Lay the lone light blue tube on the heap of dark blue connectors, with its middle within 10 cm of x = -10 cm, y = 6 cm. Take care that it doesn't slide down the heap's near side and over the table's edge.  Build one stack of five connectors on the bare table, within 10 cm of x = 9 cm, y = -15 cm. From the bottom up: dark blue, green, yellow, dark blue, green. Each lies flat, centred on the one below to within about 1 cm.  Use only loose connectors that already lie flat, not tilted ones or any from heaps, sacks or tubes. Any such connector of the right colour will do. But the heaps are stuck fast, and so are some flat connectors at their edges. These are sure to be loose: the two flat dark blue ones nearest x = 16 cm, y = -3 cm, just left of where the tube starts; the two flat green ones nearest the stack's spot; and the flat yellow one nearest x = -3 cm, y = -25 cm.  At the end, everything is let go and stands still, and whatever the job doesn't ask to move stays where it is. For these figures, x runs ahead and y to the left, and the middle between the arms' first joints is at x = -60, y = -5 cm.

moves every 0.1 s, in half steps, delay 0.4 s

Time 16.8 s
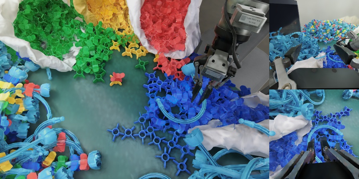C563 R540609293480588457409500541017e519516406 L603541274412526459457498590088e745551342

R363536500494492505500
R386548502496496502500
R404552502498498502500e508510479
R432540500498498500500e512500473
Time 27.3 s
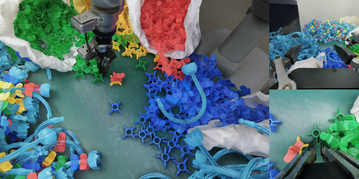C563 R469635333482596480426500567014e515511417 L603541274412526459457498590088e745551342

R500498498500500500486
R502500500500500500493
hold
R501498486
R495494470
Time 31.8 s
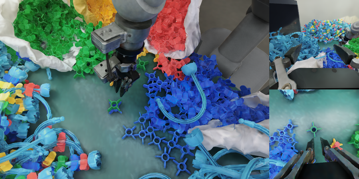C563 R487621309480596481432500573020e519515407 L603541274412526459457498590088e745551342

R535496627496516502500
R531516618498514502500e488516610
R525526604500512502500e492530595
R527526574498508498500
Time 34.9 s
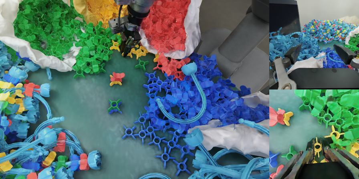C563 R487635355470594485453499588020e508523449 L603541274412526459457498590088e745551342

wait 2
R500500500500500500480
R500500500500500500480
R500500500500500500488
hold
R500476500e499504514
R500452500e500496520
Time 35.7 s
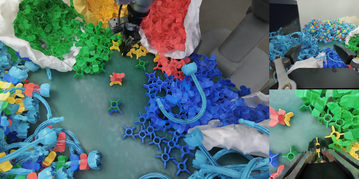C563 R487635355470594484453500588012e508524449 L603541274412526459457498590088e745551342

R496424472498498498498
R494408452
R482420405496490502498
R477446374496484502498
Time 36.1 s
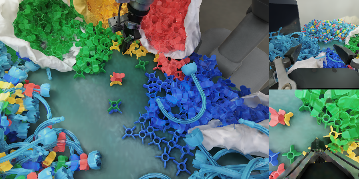C563 R487633356470594485453499588002e508523449 L603541274412526459457498590088e745551342

R476472362498484500498
R474482362498484500498
R477498376498486500498
R478506388500488502498
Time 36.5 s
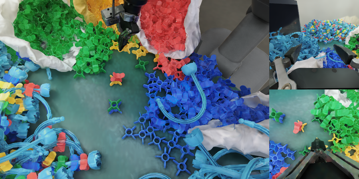C563 R486619347471594484450499586002e509519446 L603541274412526459457498590088e745551342

R483508417500492502498
R489504439
R492502473
R497500488
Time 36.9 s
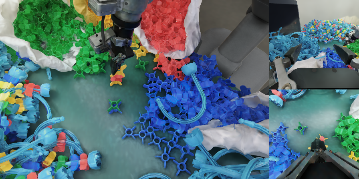C563 R481616318474594479438500579002e512520422 L603541274412526459457498590088e745551342

hold
hold
hold
hold
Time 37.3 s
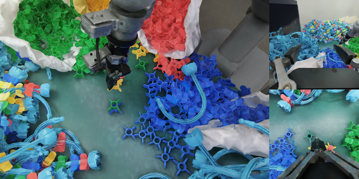C563 R479617308474594478436500577002e516523411 L603541274412526459457498590088e745551342

hold
hold
hold
R499502484
R495504466
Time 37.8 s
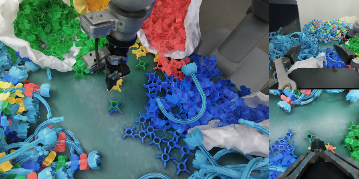C563 R479617308474594478436500577002e517523410 L603541274412526459457498590088e745551342

R493512448
R489516441
R492528461
R477526492503500508498e523502466
R484526503
R493524507
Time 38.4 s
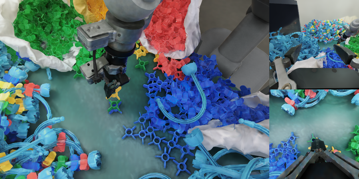C563 R480619300475594477436502577002e520524404 L603541274412526459457498590088e745551342

R498514502
R496508502
R496504500e498514500
Re498512502
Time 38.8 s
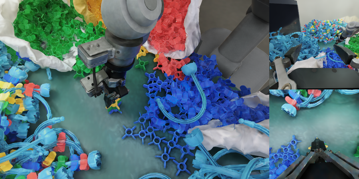C563 R478623296474594478436501577002e525524396 L603541274412526459457498590088e745551342

hold
hold
R496500504
hold
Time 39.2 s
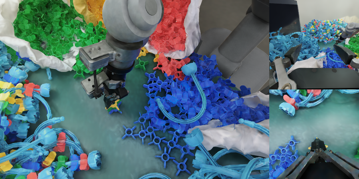C563 R478625296473594478436500577002e525526396 L603541274412526459457498590088e745551342

hold
hold
hold
R502500500500500500519
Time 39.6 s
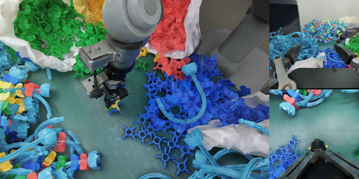C563 R478625296474594478436500577002e525526396 L603541274412526459457498590088e745551342

R502500500500500498519
R500484498500500498515
R498466498500500500505
R507452493
R525452486500498504500
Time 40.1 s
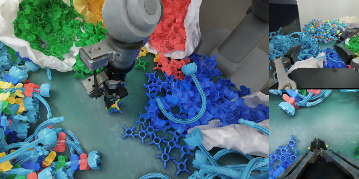C563 R478625297474594478436500577010e525526396 L603541274412526459457498590088e745551342

R559472469497496506494
R588490454493494507493e498510502
R598514455494492505495e498530498
R591528460494494501500
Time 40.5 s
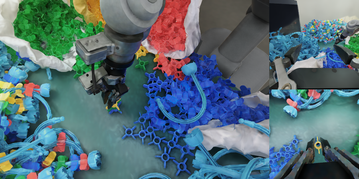C563 R479619296474594478436500577020e525522396 L603541274412526459457498590088e745551342

R560530477496496502500
R545524482
R521514492e500528500
R510506497e496524504
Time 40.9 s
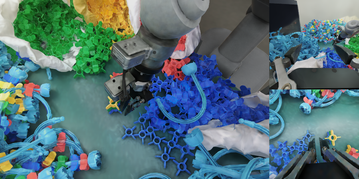C563 R493617289469592474435500576014e525522396 L603541274412526459457498590088e745551342

R508506499
hold
hold
hold
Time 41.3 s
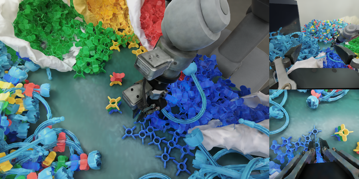C563 R499621286468591472434500575014e526526394 L603541274412526459457498590088e745551342

R498518496
R493536493
R493542493
R493542495
R492534495
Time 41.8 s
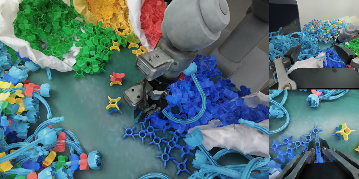C563 R500622286469591472434500575014e526528394 L603541274412526459457498590088e745551342

R493530495
R493524495
R494522497
R496520498
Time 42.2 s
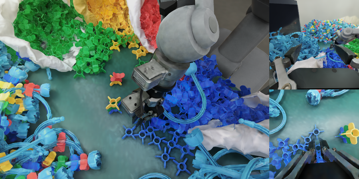C563 R498629284469591472434501575014e528532392 L603541274412526459457498590088e745551342

R496518498
R500510498
R500504500
hold
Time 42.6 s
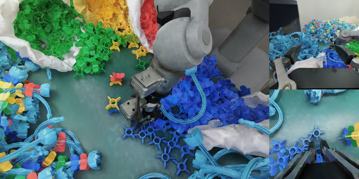C563 R497633283469591472434501575014e530535390 L603541274412526459457498590088e745551342

hold
R500500500500498500486
R500500500500498500486
R498500500500500500492
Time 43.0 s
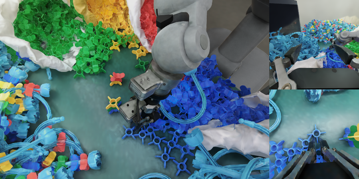C563 R497635283469591472434501575014e531536390 L603541274412526459457498590088e745551342

R498498500
R498474500
R500452500
R498430502498524500499
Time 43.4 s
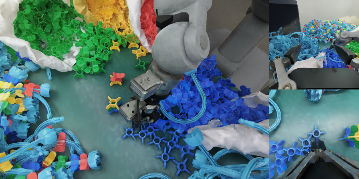C563 R497635283470591472433501574002e531535390 L603541274412526459457498590088e745551342

R499424506498548500499
R503432510498554500499
R503442516498554500499e515532487
R498454522498546498499e506540497
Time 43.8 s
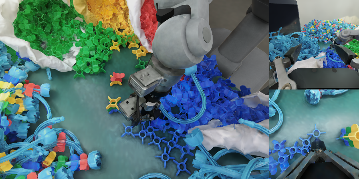C563 R496629284468591474436499577002e530533390 L603541274412526459457498590088e745551342

R514472521495538490499
R505482512498520496499
R504492498
R504500496
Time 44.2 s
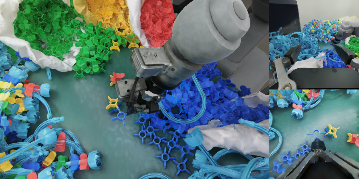C563 R494616289458590488469498595002e532533387 L603541274412526459457498590088e745551342

R504502498
hold
hold
hold
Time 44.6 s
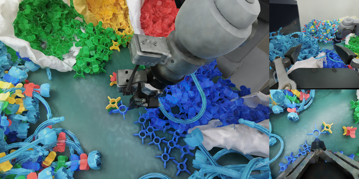C563 R494613291459591492481500598002e532536388 L603541274412526459457498590088e745551342

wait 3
R487502515
R476504528
R458508548
R451510557
R464522541e469492539
R482532522e486496519
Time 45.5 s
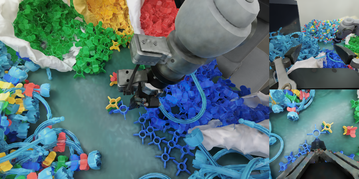C563 R494613292459591492481501598002e531536389 L603541274412526459457498590088e745551342

R493526509
R494520505
R496516504
R496510504
